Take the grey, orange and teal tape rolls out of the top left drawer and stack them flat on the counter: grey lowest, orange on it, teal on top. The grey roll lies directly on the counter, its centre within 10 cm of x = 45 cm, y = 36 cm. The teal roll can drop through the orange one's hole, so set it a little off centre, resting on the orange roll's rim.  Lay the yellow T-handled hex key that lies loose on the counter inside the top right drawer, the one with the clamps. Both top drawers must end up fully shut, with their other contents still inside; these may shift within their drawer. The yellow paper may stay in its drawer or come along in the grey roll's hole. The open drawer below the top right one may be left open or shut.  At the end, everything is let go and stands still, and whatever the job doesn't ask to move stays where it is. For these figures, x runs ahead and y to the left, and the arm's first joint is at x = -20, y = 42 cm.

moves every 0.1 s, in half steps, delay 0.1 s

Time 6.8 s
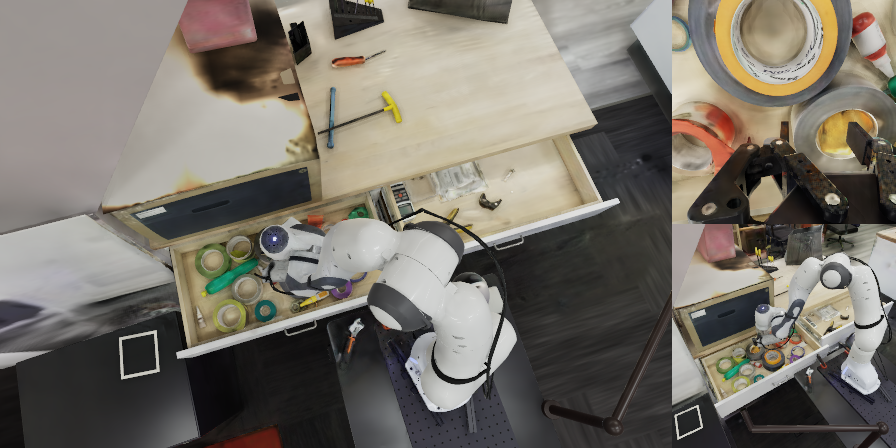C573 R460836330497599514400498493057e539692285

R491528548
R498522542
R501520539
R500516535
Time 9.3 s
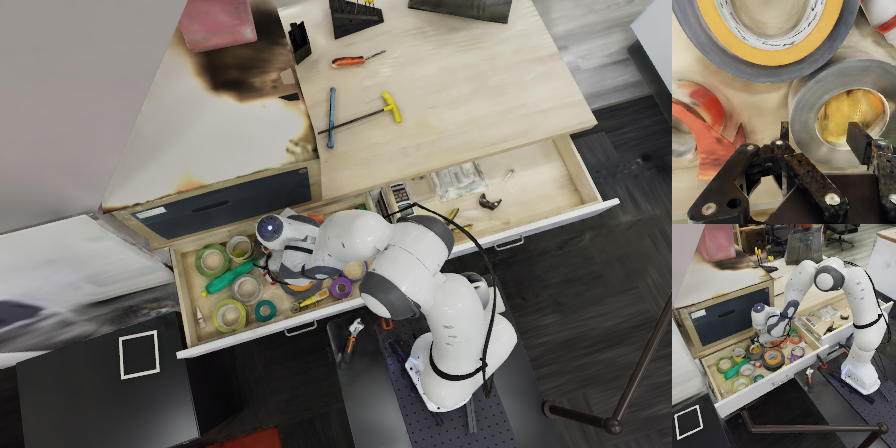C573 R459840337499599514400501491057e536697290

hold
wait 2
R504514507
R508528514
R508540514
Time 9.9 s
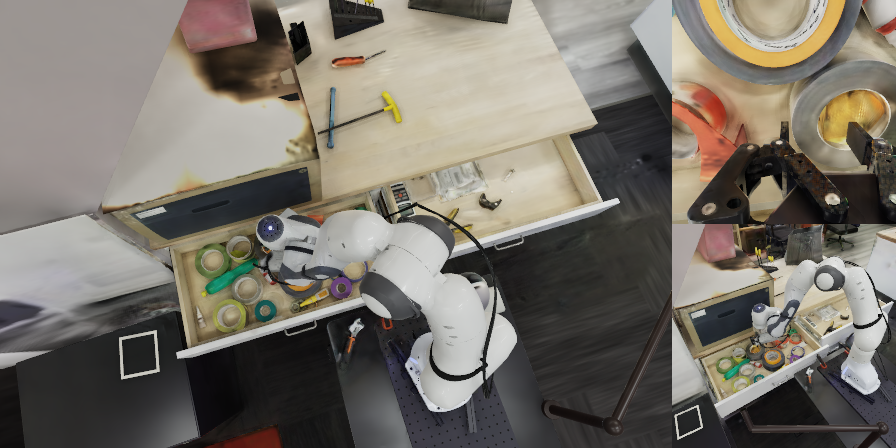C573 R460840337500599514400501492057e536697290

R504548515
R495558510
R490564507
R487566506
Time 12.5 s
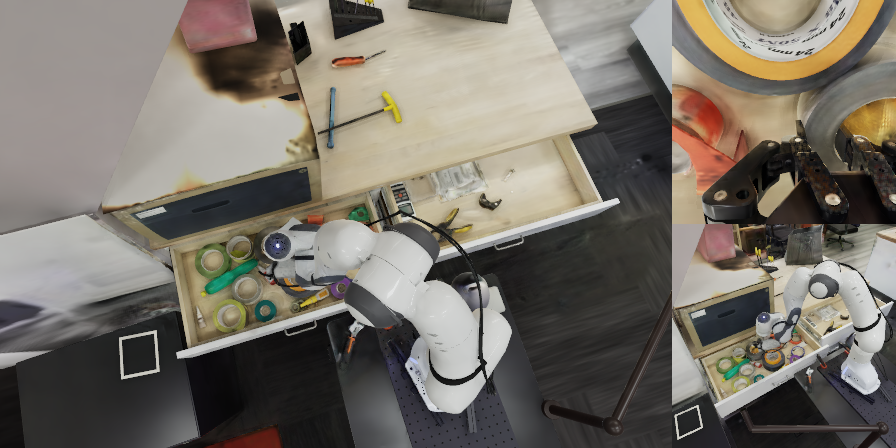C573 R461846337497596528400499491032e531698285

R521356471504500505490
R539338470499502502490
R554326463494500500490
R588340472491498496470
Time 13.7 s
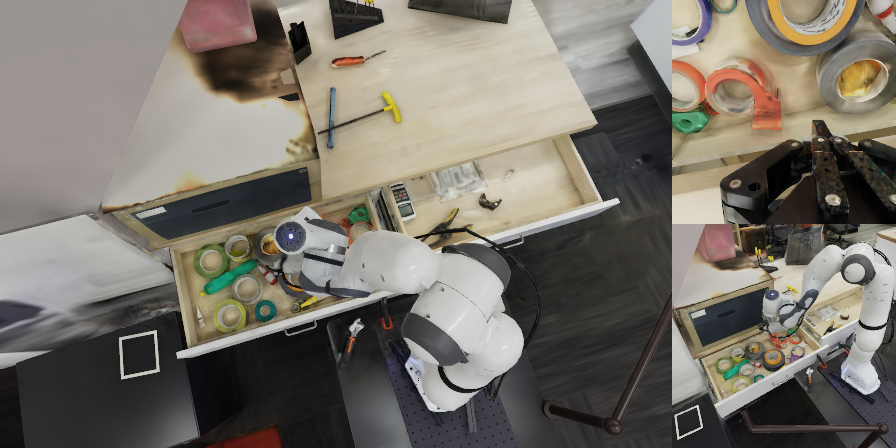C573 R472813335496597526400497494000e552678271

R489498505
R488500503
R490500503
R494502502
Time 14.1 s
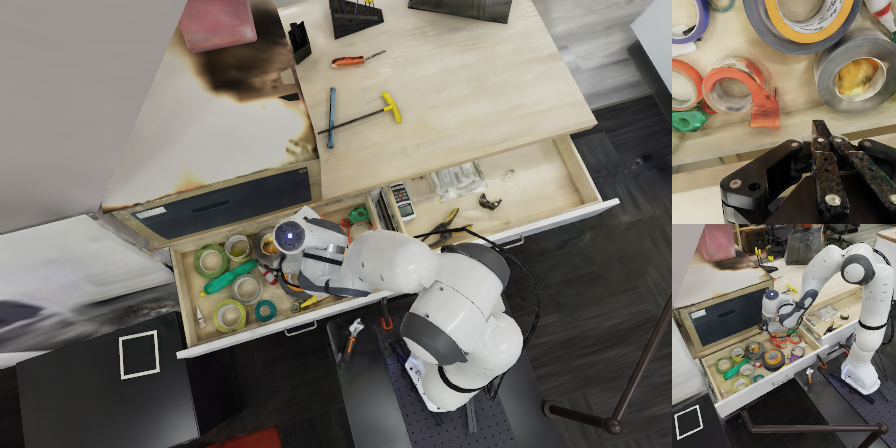C573 R471812335495596526400497494000e552679271

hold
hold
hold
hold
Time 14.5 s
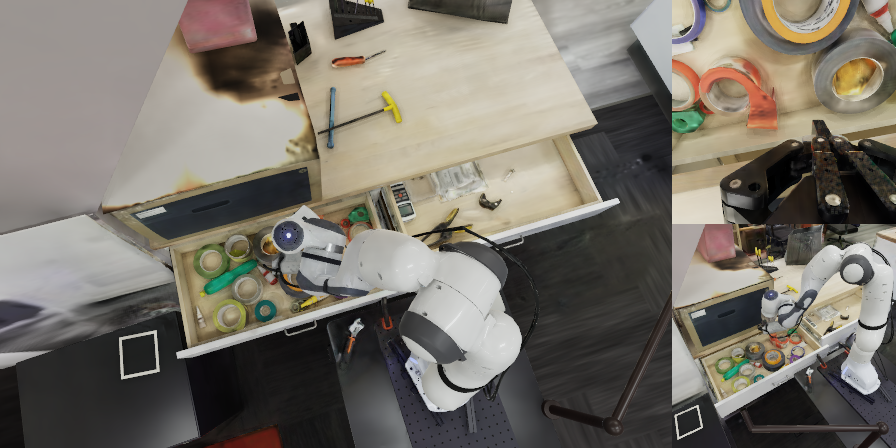C573 R470813335495597526400497494000e552679271

hold
hold
hold
R488522501495498497521
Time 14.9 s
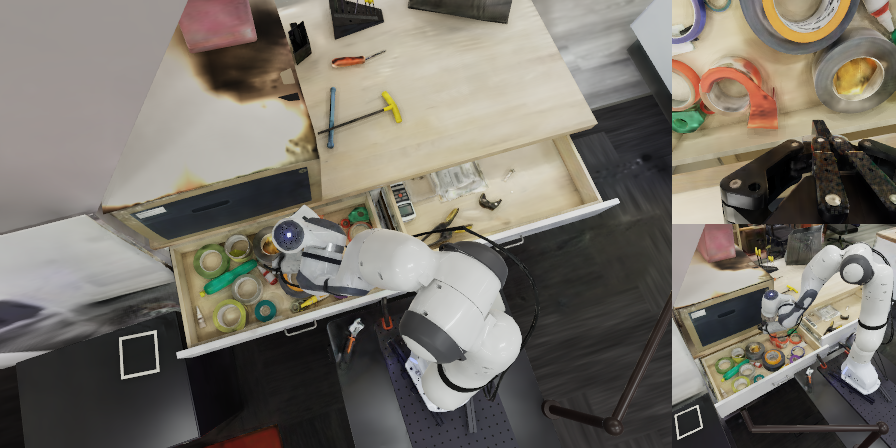C573 R470813335495597526400497494000e551679272

R476544503491498496521
R460578505482496495540
R448604509475494493539
R446616514479494492535
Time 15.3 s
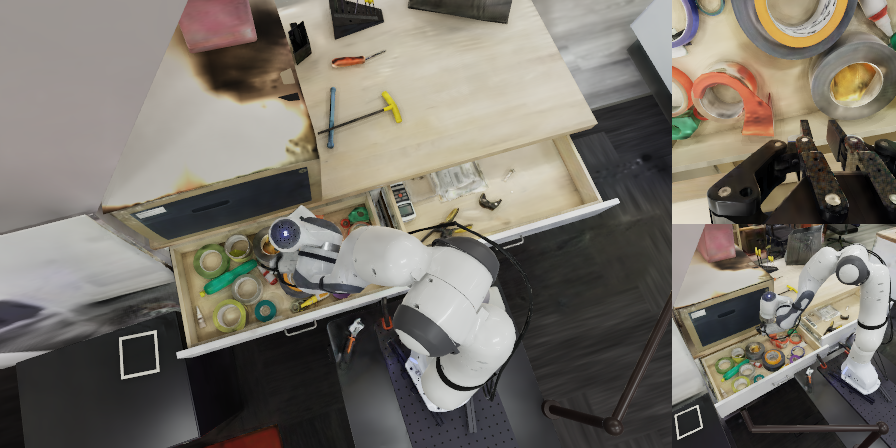C573 R467820335496598521400497494032e547683277

R445620518484496494525
R451610518488496495515
R457598517493496498506
R468564513
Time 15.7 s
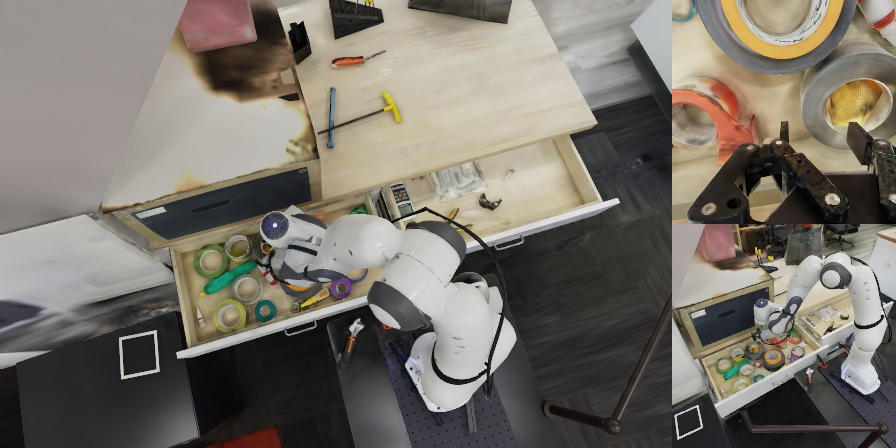C573 R461836337499599514400500494058e538693286

R478534509
R486512508
R492500507502494499500
R495496506504494499500
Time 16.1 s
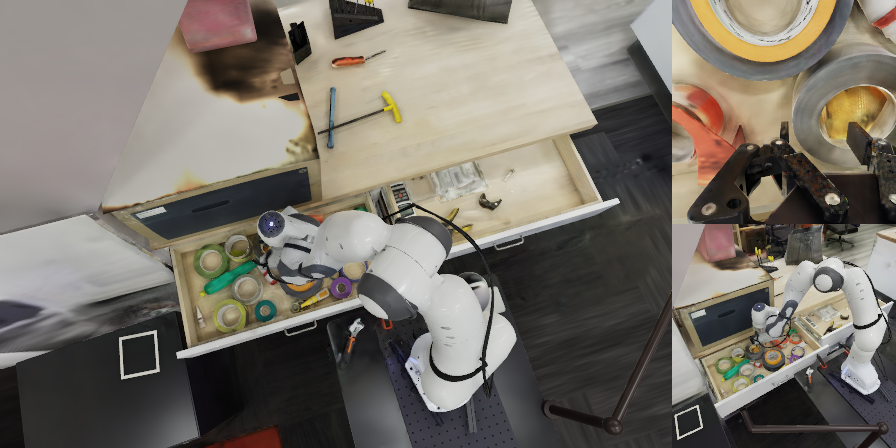C573 R459840338498599512400499494058e535698289

R499498502501494498500
hold
hold
hold
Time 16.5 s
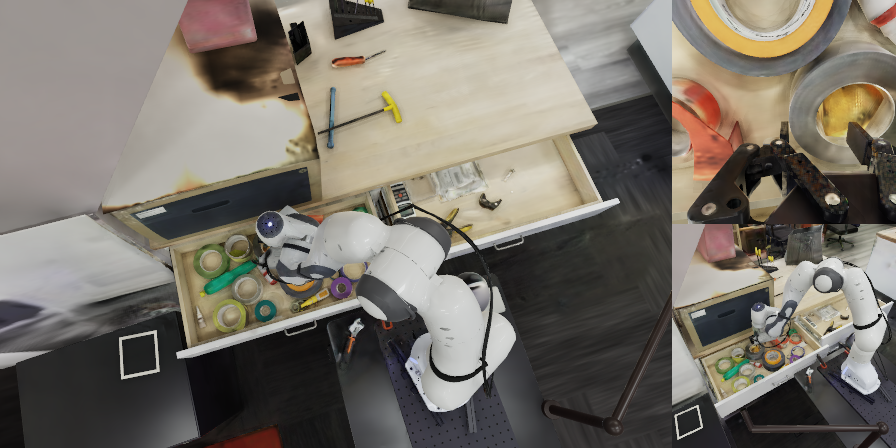C573 R458840338498599513400500491058e535698289

hold
hold
hold
hold
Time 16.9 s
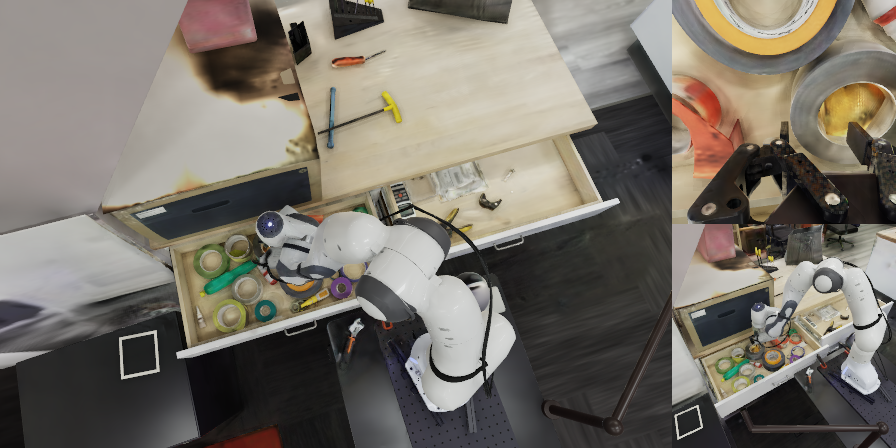C573 R458840339499599513400500491058e534698289

hold
R507508496497502505500
R513518496497500511500
R517528495496500514500
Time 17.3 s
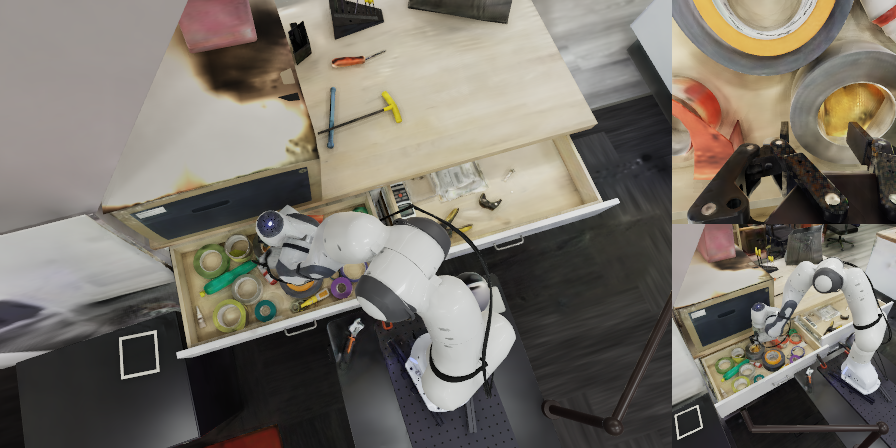C573 R458841338498599513400499492058e534698289

R519536494496500516500
R517540493497500511500
R508538491498500509500
R502536491498500507500
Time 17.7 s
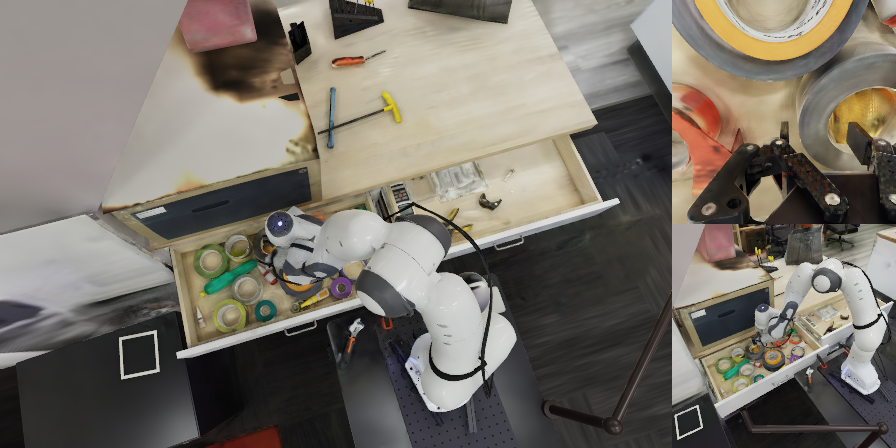C573 R461846338494599511400494492058e534700292

R500534492
R498532494
R497532497
R496524499
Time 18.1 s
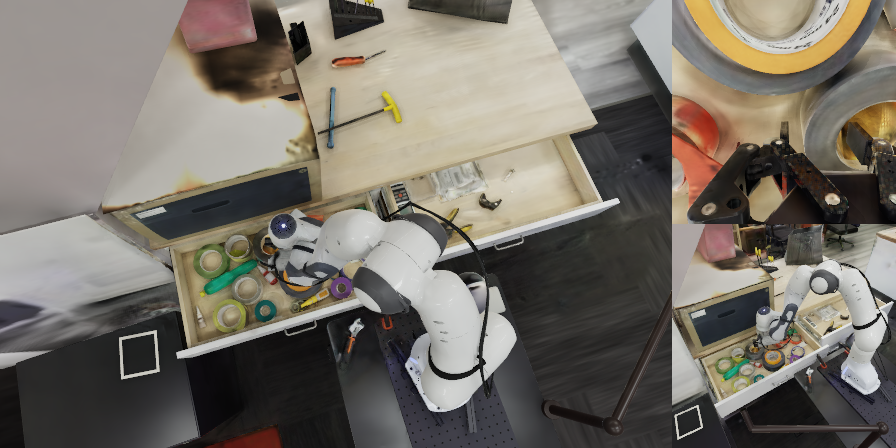C573 R461850337493599510401494492058e533702293

R494516500
R492510502503500503460
R492506502503500503460
R494506502503500503460
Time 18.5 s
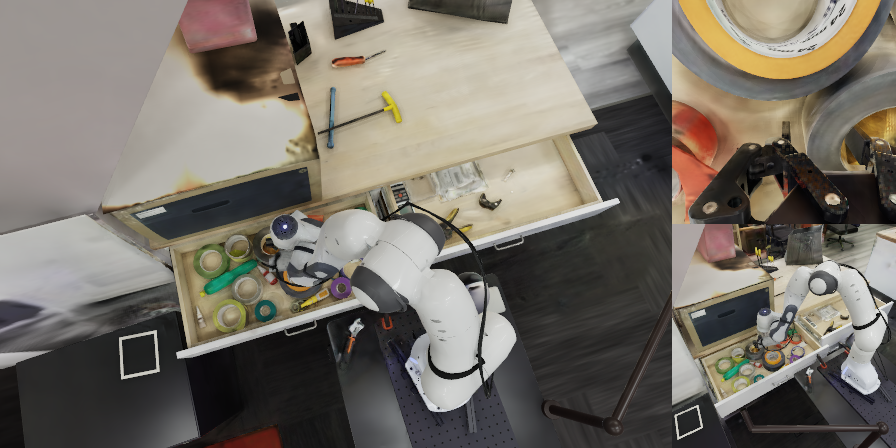C573 R461851337492599510401493492044e533703293

R496506501501500502460
R500504500500502500467
R500504500500502500467
R500504500500502500467
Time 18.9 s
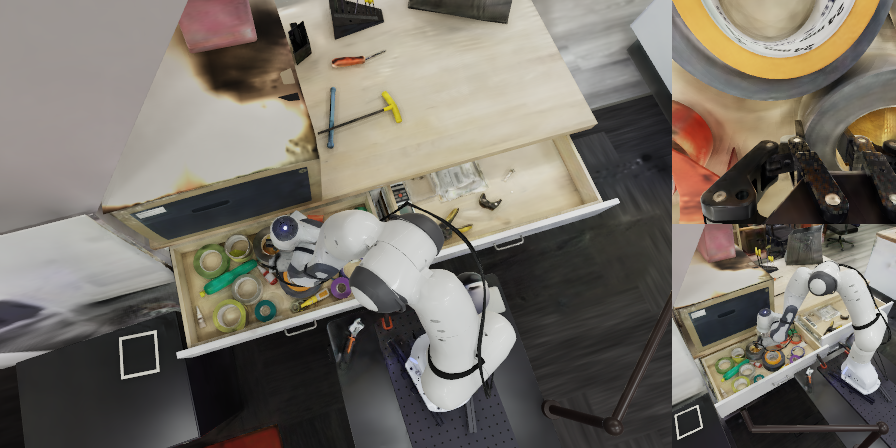C573 R460852337491599511401492491033e532704293

hold
hold
hold
hold
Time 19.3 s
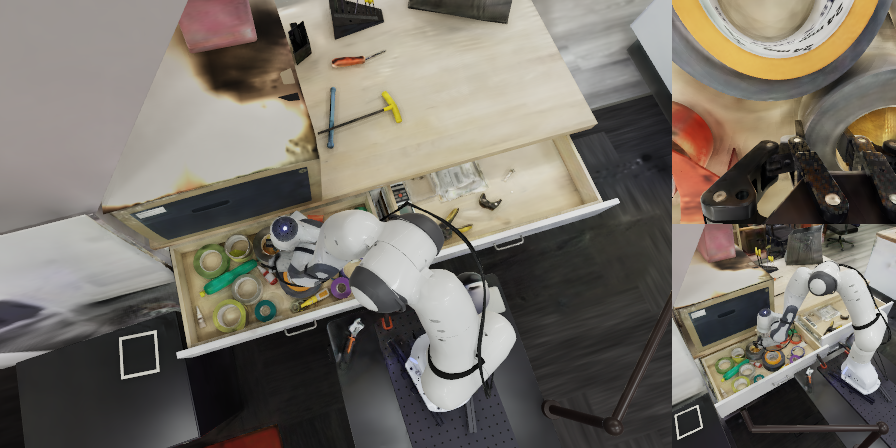C573 R460852337491599511401492492033e532704293

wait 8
R501490498507500502490
R501476496514500504490
R502460491521500506490
R504446484523500508490
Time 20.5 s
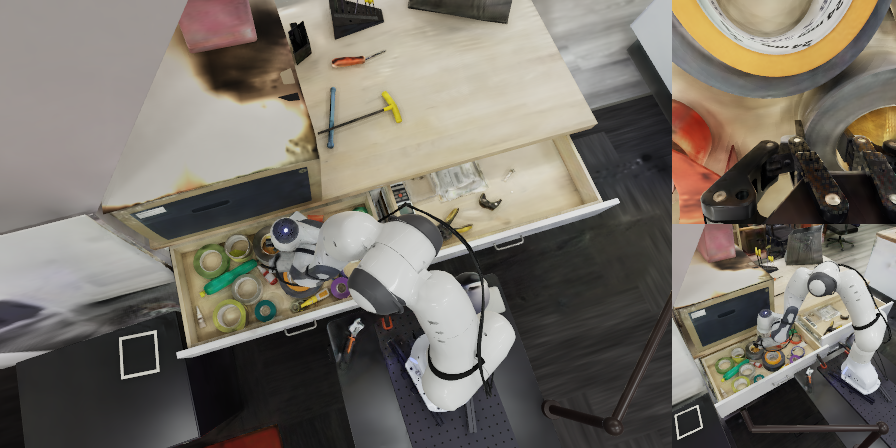C573 R460852339490598516401491491033e530703290

R507426475523500506490
R510408470519500507490
R513386467512500505490
R519368465506500505490
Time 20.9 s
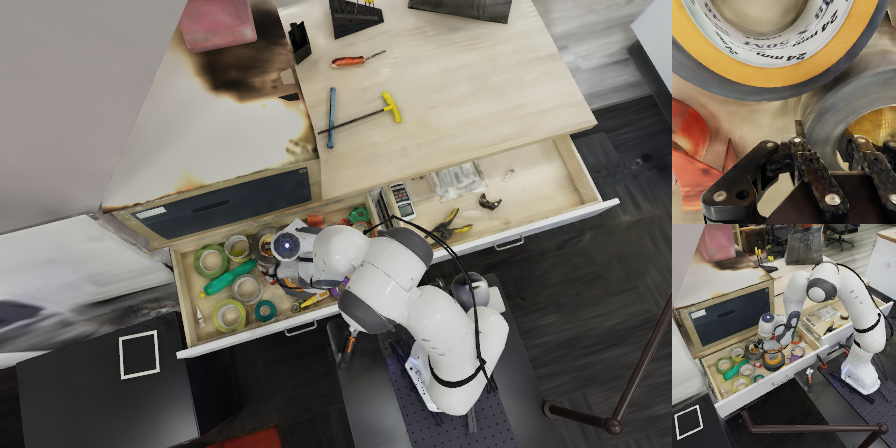C573 R458846336487596526401490490033e528698282

R531342464501502502490
R545324462497502497490
R566320462494502495490
R585324465492498494490
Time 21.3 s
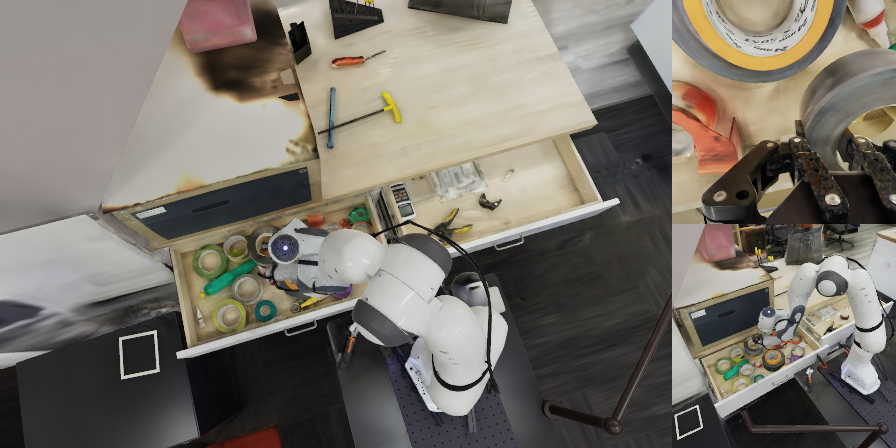C573 R459830334488596526401489492033e536689277

R623350480491496492490
R652376493491496490490
R678410508491496490490
R689432518489496491490
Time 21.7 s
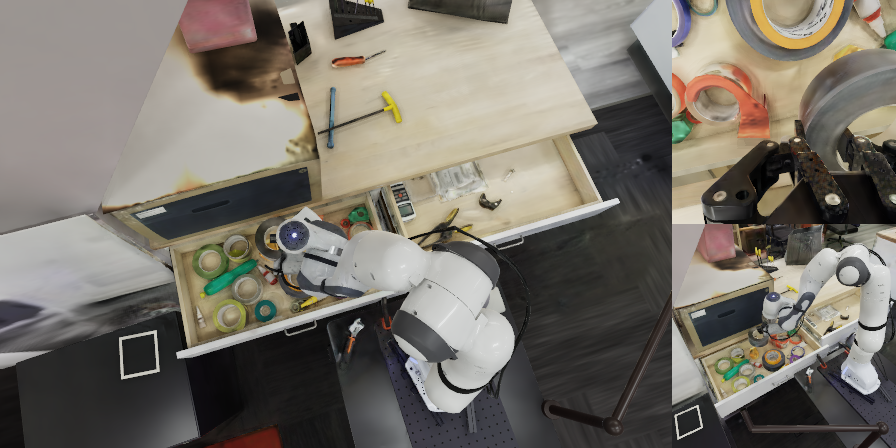C573 R475814336491597523400493493033e552679271

R690446522490494493490
R686452525490494493490
R677454529492494494490
R672452533490494495490
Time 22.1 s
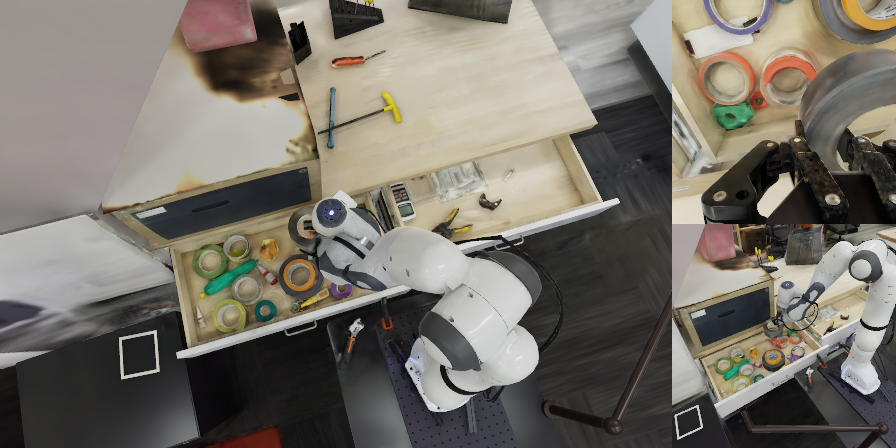C573 R501811345496598518400498494033e563675267

R660454547491494496490
R648456559491494496490
R627460579494494500490
R610462597496494501490
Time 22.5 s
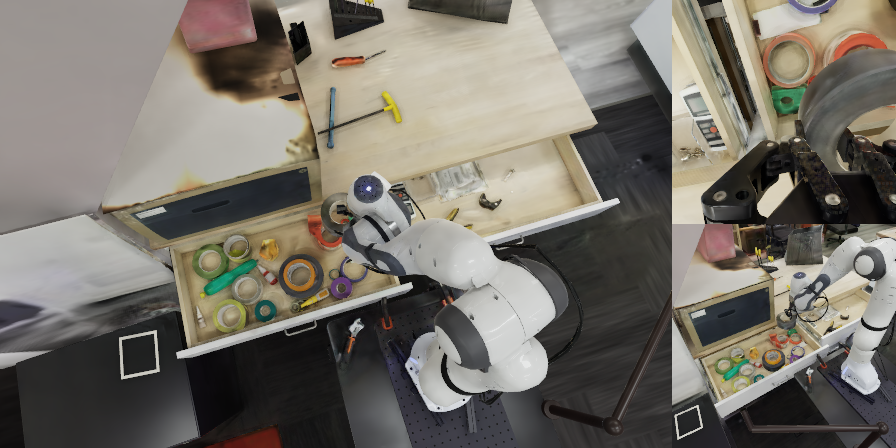C573 R525809356500599515400501494033e569673267

R589466618497494503490
R573474635497494503490
R562482647497494503490
R555488653494494502490
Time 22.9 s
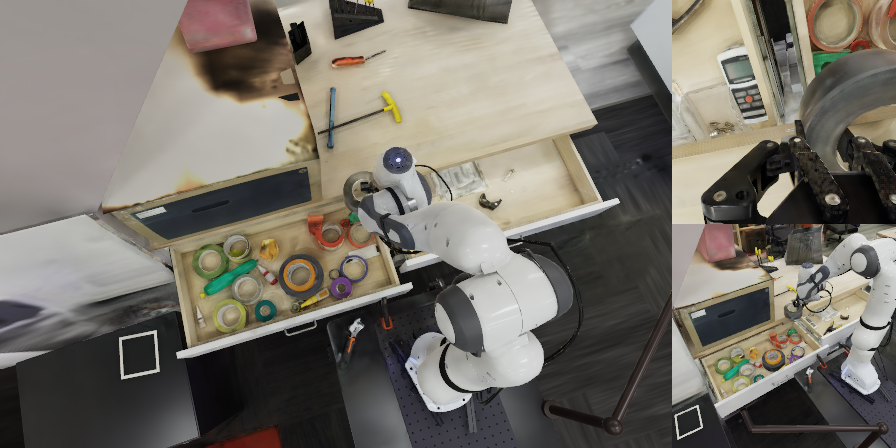C573 R540806375500599516400501495033e569676273

R552490656494494502490
R552490658495492504490
R543496640497492503490
R535502621497492505490
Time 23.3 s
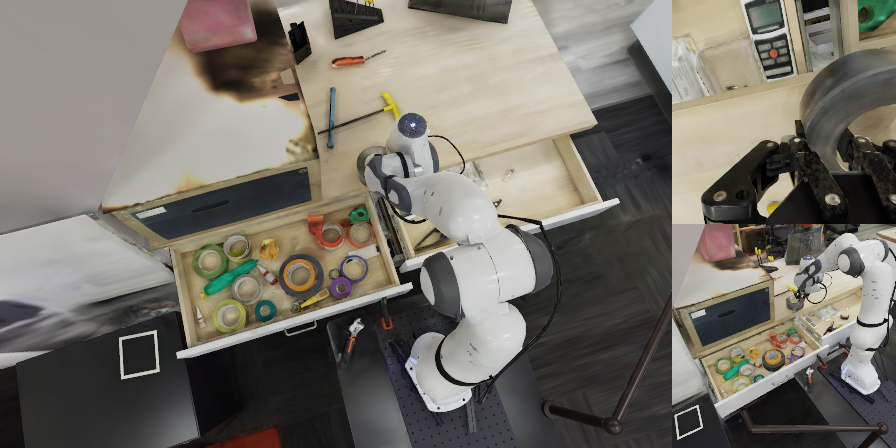C573 R550806397501599515400502494033e566682286

R515518579495494506490
R499530546495494506490
R485528521496494507490
R481520508496494507490
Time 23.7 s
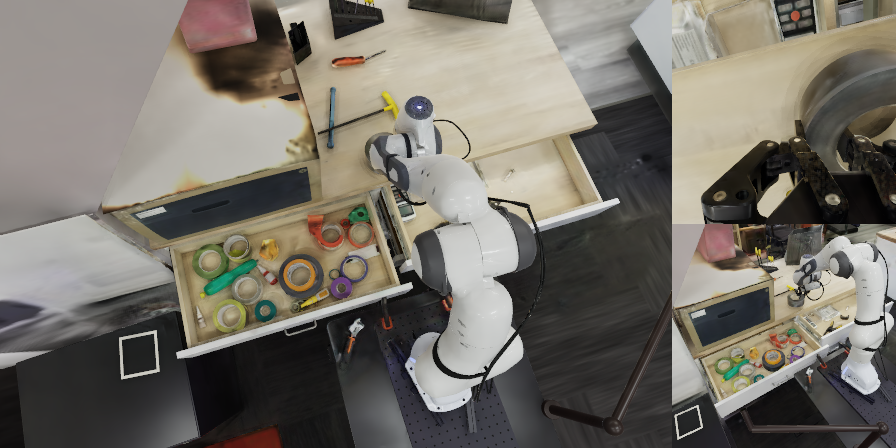C573 R554814407503599513400504494033e564689296

R480510504498494509490
R484506503500494508490
R485504500500494508490
R487504500500494508490
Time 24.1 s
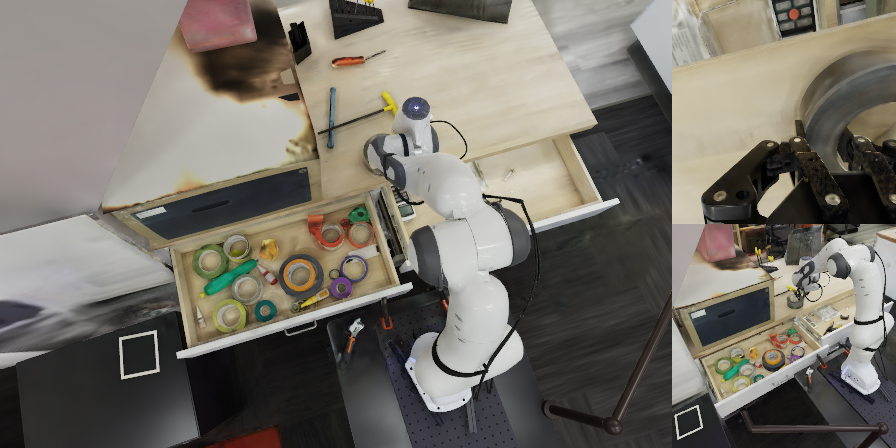C573 R553815407502599514400503494032e564690298

R487504498500494508490
R487504498500494508490
R487504498498494509490
R487504498498494509490
R488504495498496507490
R488504495499496504490
R490504495499496504490
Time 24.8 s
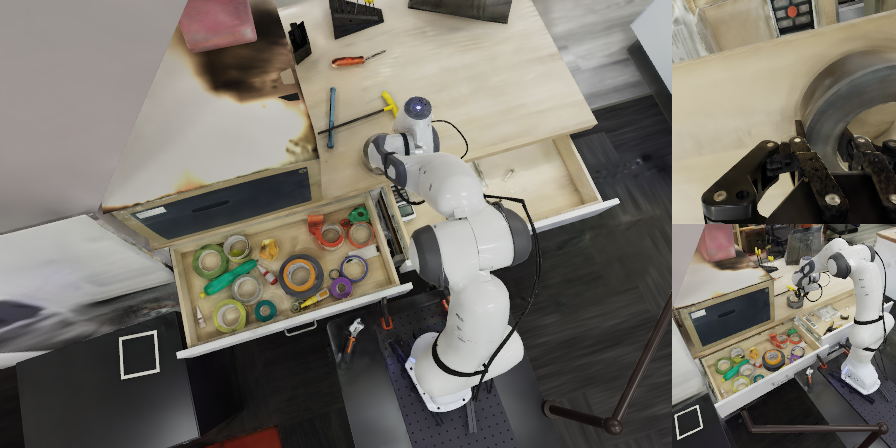C573 R553815408501599514400502493032e564691298

R490504495499496504490
R490504495
R490504495
R490506495
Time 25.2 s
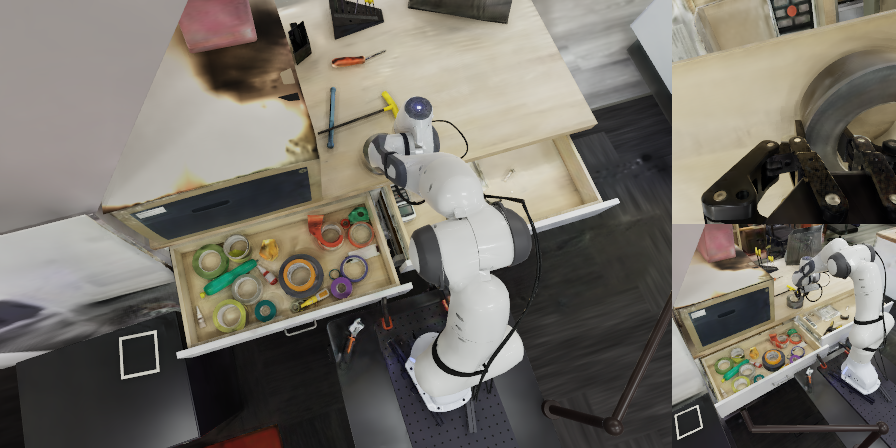C573 R553815408501599514400501493032e564691298

R499502496499498504515
R508500500499498504515
R508500500499496504515
R508496500499496502509
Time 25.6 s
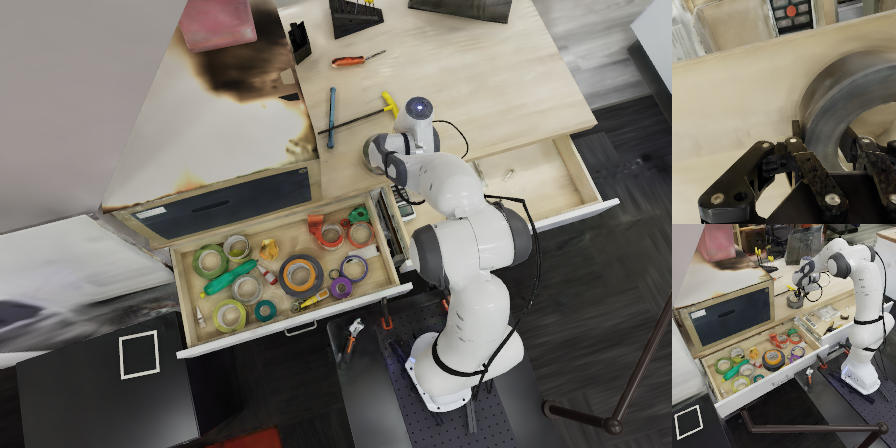C573 R554816408500599513400501493047e564691298

R504460499
R499426498
R493408483496496501500
R491396463494496502500
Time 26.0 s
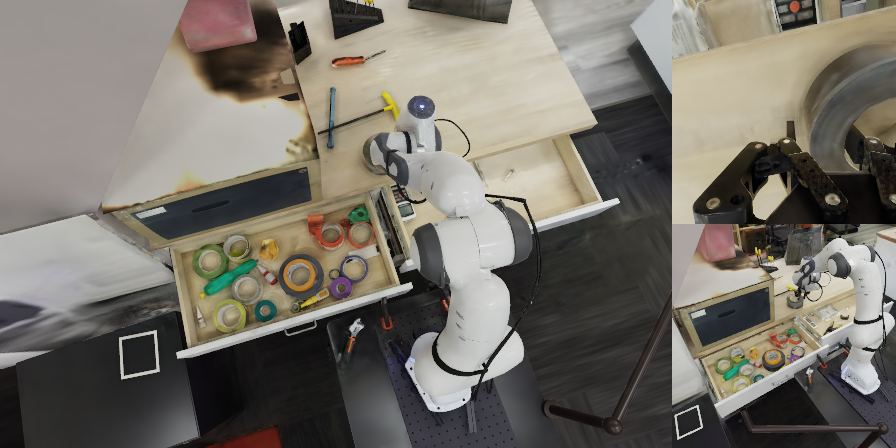C573 R554811409499599514400500493048e565689297

R475414422494496500500
R461436388493496498500
R444460345491498498500
R434474317491500498500
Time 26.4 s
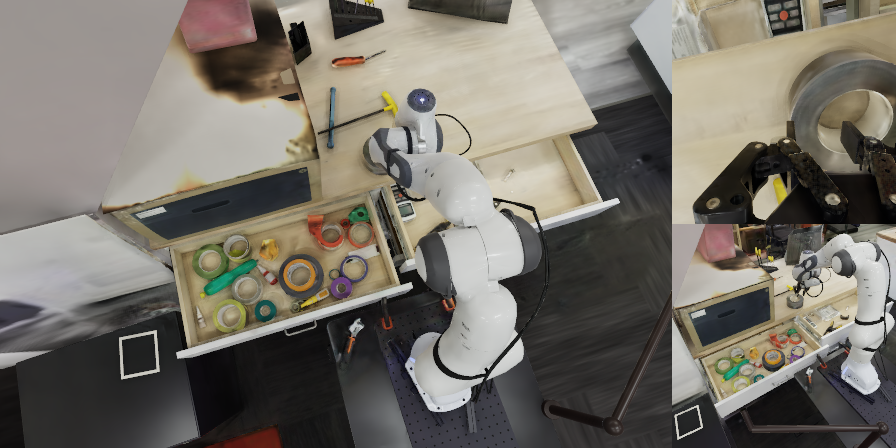C573 R547805399498599511400499490048e566684289

R432476303491500498500
R433474301493500498500
R434476303
R431480308498500499500
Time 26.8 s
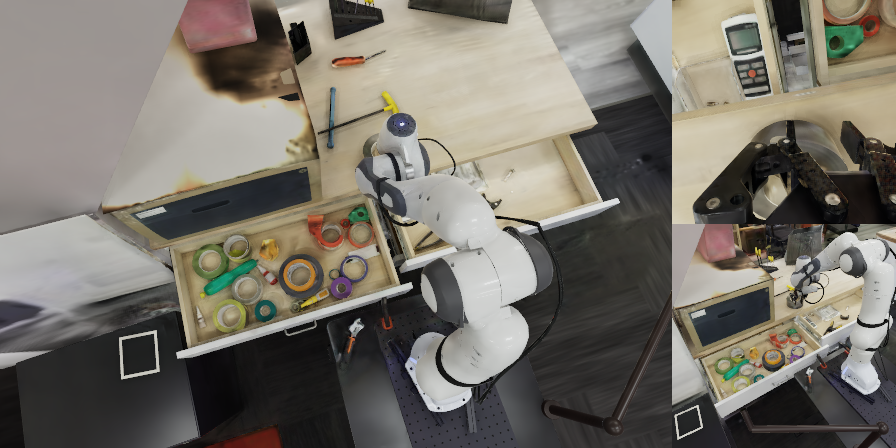C573 R535805378499600506401500490048e566678279

R426490313
R422496321498500499500
R417506331
R413512340498500499500
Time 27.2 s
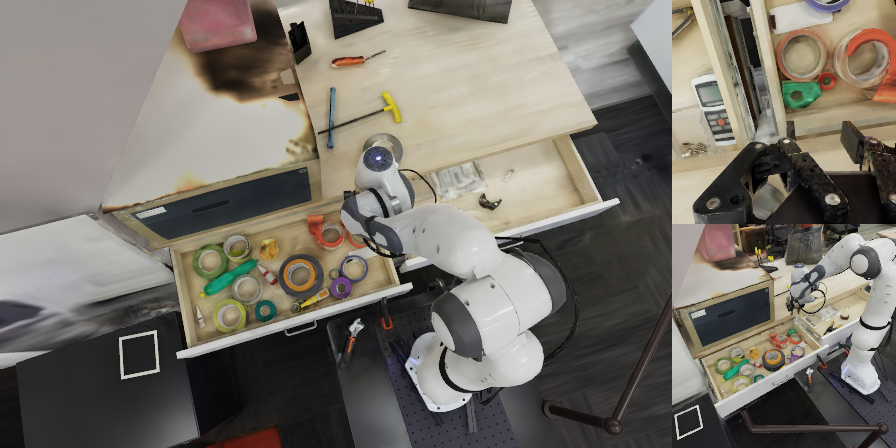C573 R521807354499600504401499489048e567674268

R409518352
R405524361498500499500
R403530368
R402536372498502499500
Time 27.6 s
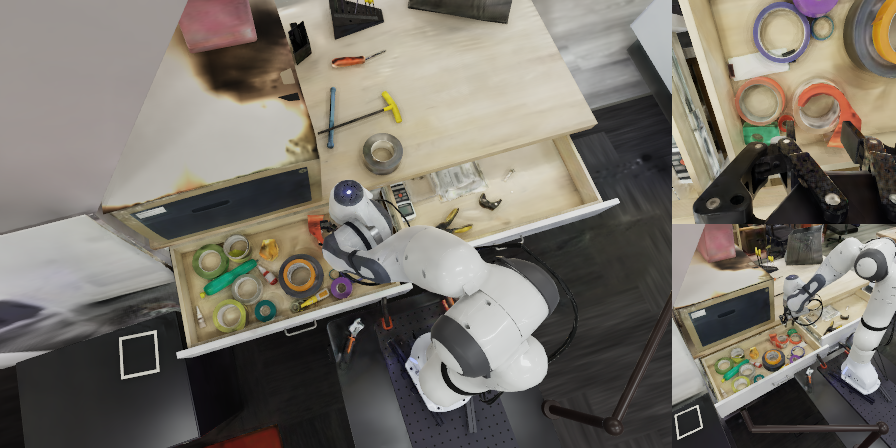C573 R503812334499600501401499487048e564674264

R408556385
R414572398496502499500
R433592420
R447604439
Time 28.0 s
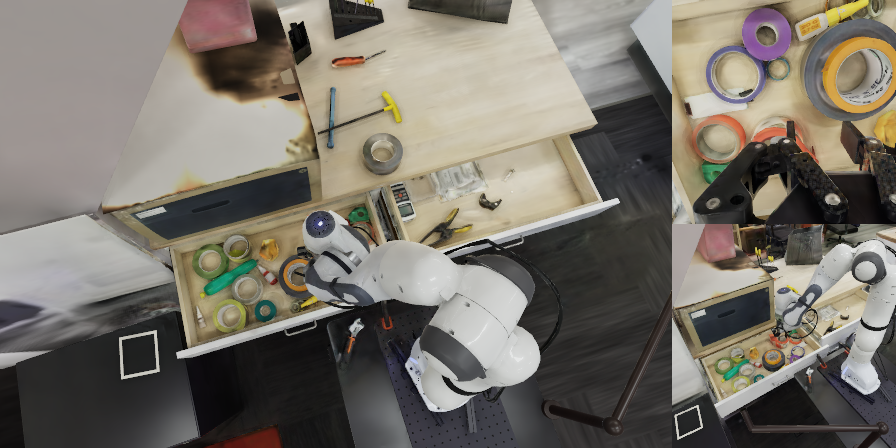C573 R488821317499600500401499487048e557676267

R462600461
R470590477
R481558491
R490528501
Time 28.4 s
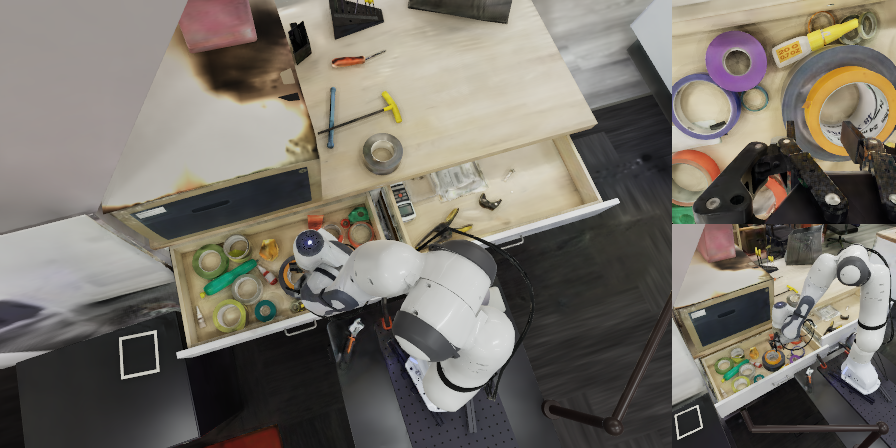C573 R483837311499600498401498488048e547682274

R497504505
R502490506
R504486505
R506486505
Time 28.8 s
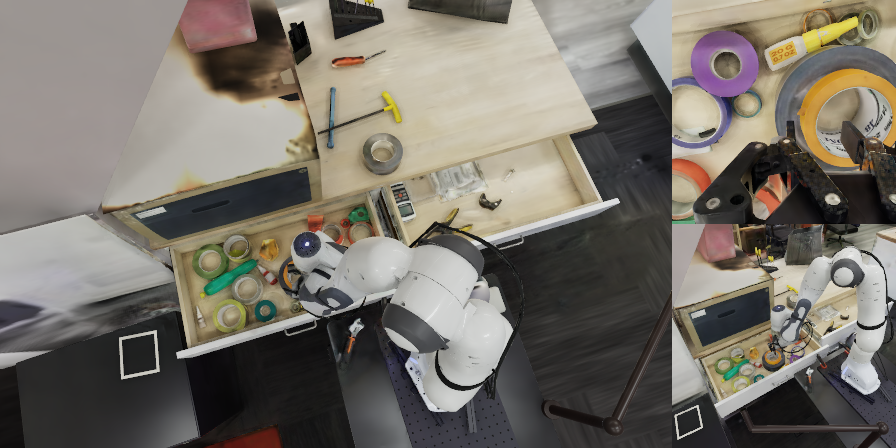C573 R482838312499600498401498488048e544684276

R507488502
R506488500
R506488498
R507490496
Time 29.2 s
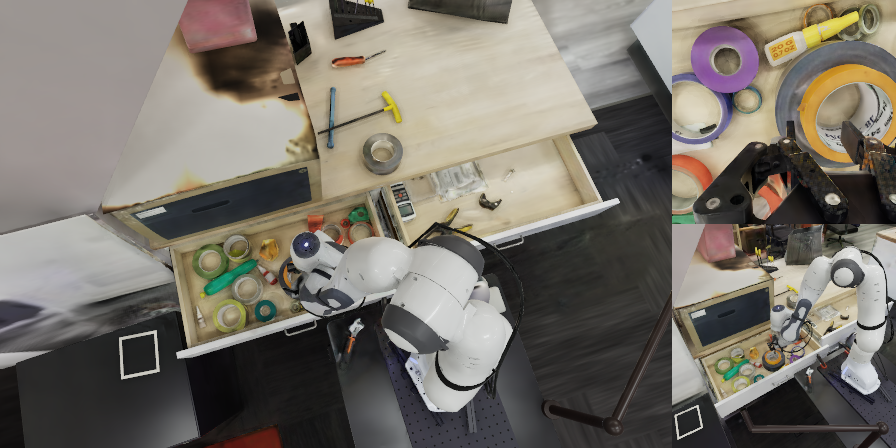C573 R482837312499600500401499488048e545683275

R509492495
R509496495
R509500495
R507502496
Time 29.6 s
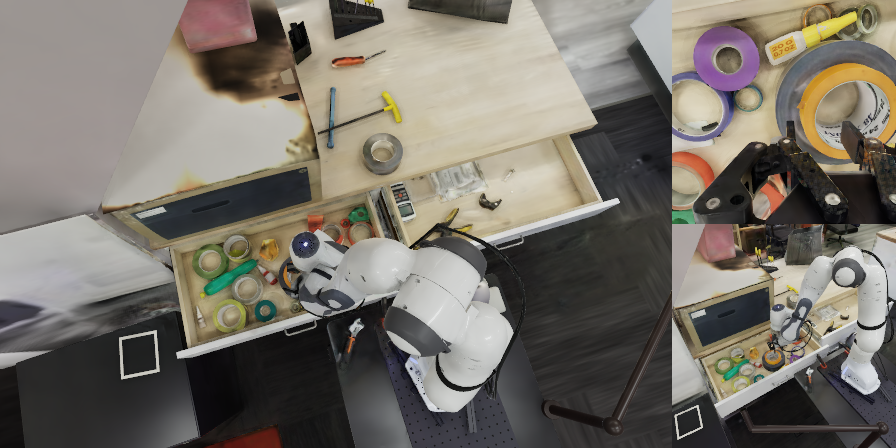C573 R482836312499600499401499488048e545683274

R505502496
hold
hold
hold
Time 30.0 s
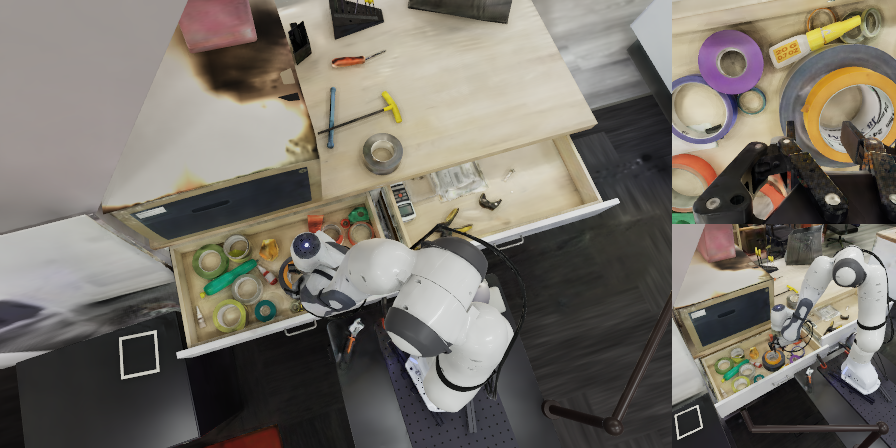C573 R483836311500600499401500488048e545683274

hold
R498514501
R498530499
R498540499
R494550500
R492552500
R492552500
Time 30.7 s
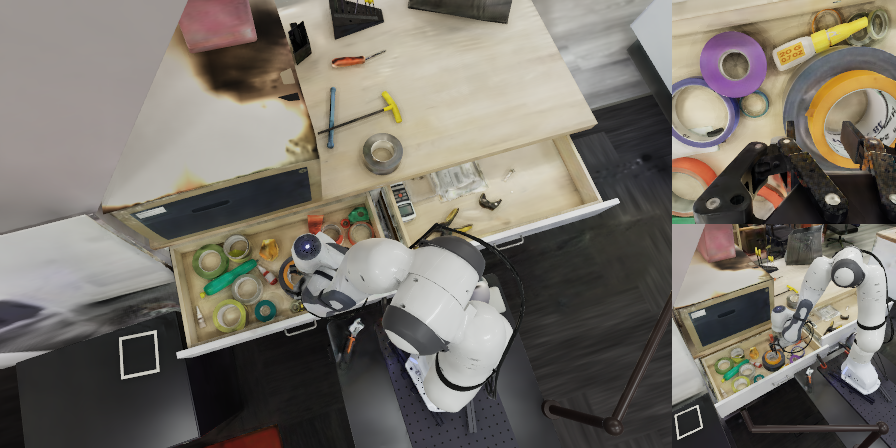C573 R485840311501600499401501488048e544684276

R490542503
R489532505
R485524506501500502460
R485518506501500502460
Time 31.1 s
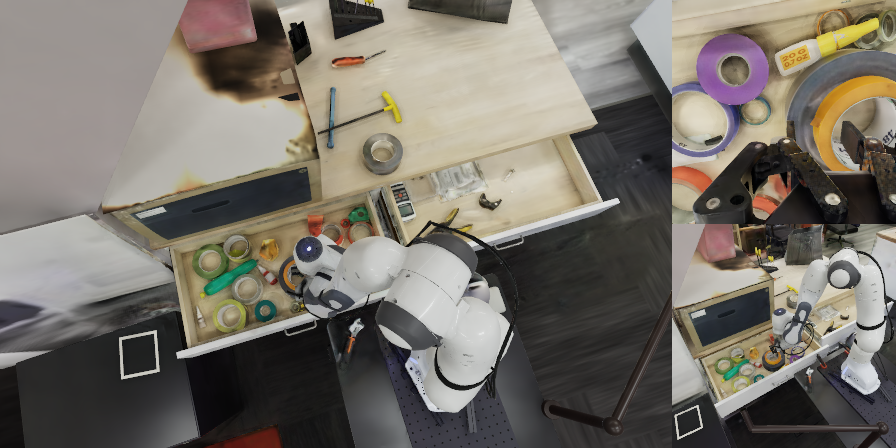C573 R485843310500600499401500488045e542686277

R485516506501500502460
R487512506501500502466
R493508504500500500477
R499506502500500500484
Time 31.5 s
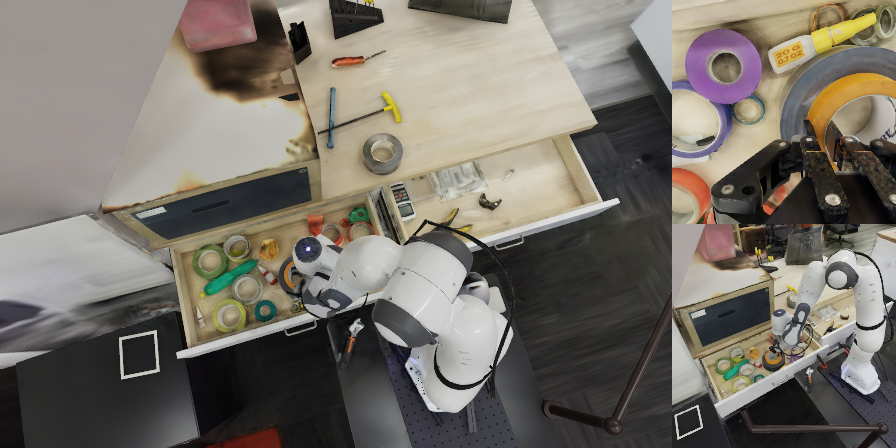C573 R483844311499600500401499488016e541687278

R500504500500500500485
R500504500500500500485
R500504500
R500504500
R500504500
R500504500
R502480499
R504456499
R513424502
R527394507
R558364520
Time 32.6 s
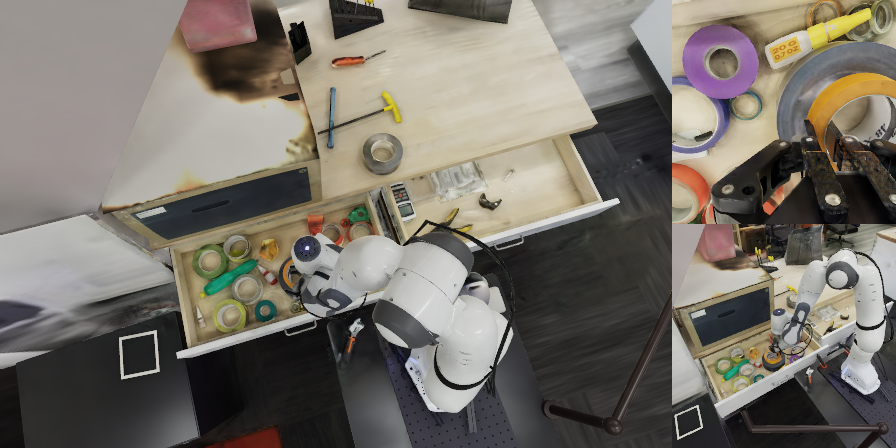C573 R482841313499600500401499488016e544684276

R589346532
R617348551
R633358561
R635374571
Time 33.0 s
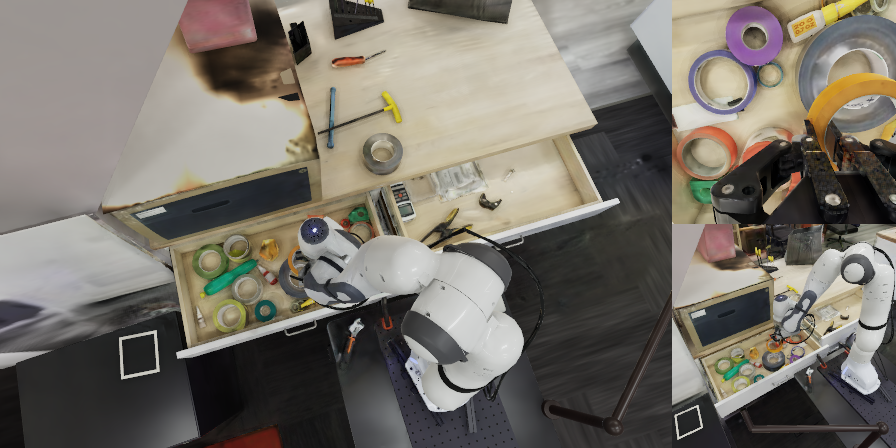C573 R492822323500600501401500490016e556677269

R635388577
R630400581
R622406583496496501490
R612414592494496502490
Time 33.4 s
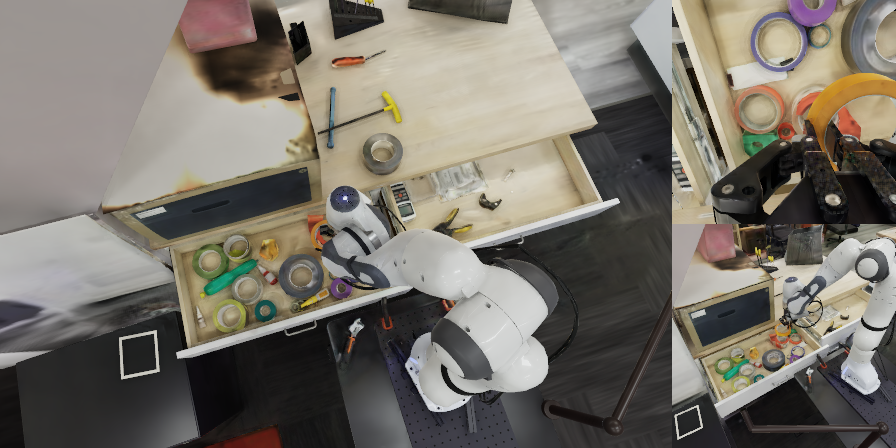C573 R512809339501600502400501490016e567673264

R605418601494496502490
R597430611495494504490
R591440619495494504490
R581458628495494504490
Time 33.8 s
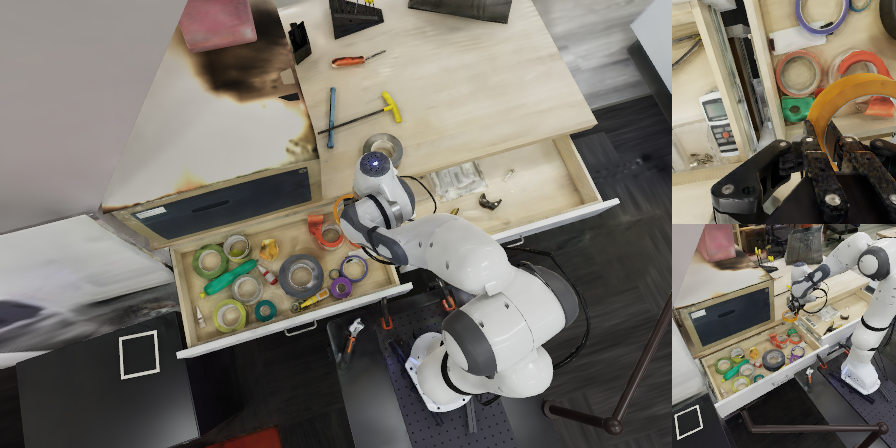C573 R528799357501600502400501491016e571673265

R573474637494494502490
R563488644492494502490
R559498652493494504490
R556502655491494505490
